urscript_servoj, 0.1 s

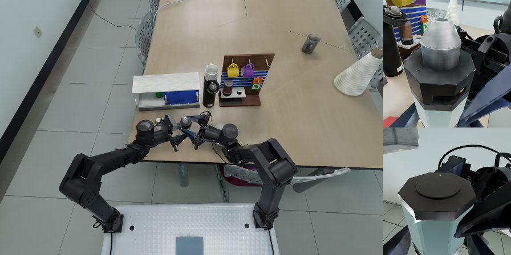R joints 26 105 41 74 -41 -174, 350 -2 197, 36 92 12, -93 37 1, 58. L joints -28 97 47 36 39 8, 347 0 153, 38 -90 -20, -92 -39 4, 44. Camera -88 -31 921, 50 0 -87, -3 -100 -2
servoj([0.4616, 1.8320, 0.7184, 1.2878, -0.7231, -3.0419]) # right
rq_move(86) # right
servoj([-0.4939, 1.6941, 0.8154, 0.6332, 0.6721, 0.1393]) # left
rq_move(127) # left

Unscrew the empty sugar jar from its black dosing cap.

servoj([0.4568, 1.7910, 0.7381, 1.2209, -0.7431, -3.0436]) # right
rq_move(84) # right
rq_move(162) # left
